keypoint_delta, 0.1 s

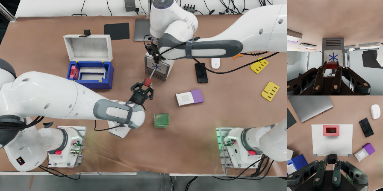R 61 700 448, 1 100 0, 90 0 -44, 27. L 4 766 331, 43 29 86, -90 1 44, 36. Camera 933, -2 95 31, 100 2 0

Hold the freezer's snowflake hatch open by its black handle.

R500460500524500488476500512 L500500500532500484468500516
